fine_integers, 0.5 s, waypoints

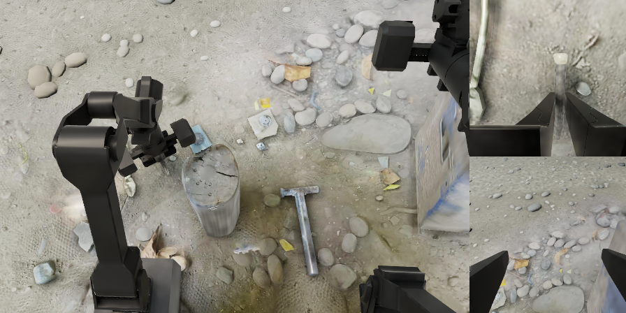R 359 -239 383, 86 -3 -51, -3 -100 1, 86. L 321 229 -66, 0 0 -100, 50 -87 0, 7. Camera -39 28 881, 36 2 -93, 3 -100 -1
35885,-23934,38343,27140,-327,15460,8600,32104,22867,-6638,-30338,-8142,19,663

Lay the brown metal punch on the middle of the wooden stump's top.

35868,-23943,38349,27117,-318,15471,8600,33238,17916,7622,-31760,-12,-1374,184
